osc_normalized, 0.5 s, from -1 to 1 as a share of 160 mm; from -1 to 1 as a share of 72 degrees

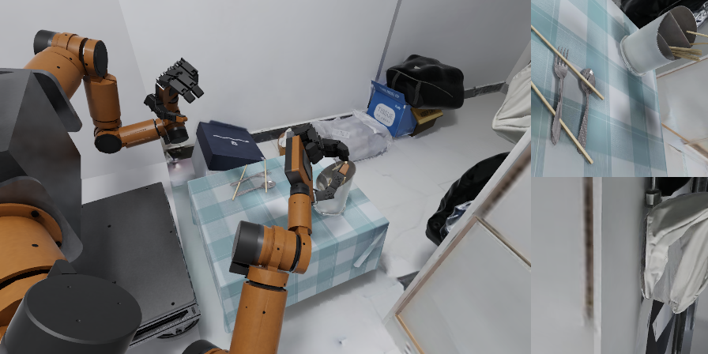R 656 -241 310, 92 -37 14, -22 -76 -62, 10, tips -95 -83 139, -82 -93 137, -53 -103 135, -37 -90 42, -19 -109 34. L 340 167 305, 29 -82 -50, 59 -26 77, 84, tips -95 67 155, -127 154 153, -103 174 151, -37 90 43, -19 109 35. Camera 223 -673 794, 30 65 -70, 91 -42 0

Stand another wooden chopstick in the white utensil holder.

[0.150, 0.172, -0.406, -0.075, 0.050, 0.018, 0.89, 0.000, 0.000, 0.000, 0.000, 0.000, 0.000, 0.000, 0.000, 0.000, 0.000, 0.000, 0.000, 0.000, 0.000, 0.000, 0.000, 0.000, 0.000, 0.000, 0.000, 0.000, -0.11, 0.000, 0.000, 0.000, 0.000, 0.000, 0.000, 0.000, 0.000, 0.000, 0.000, 0.000, 0.000, 0.000, 0.000, 0.000]
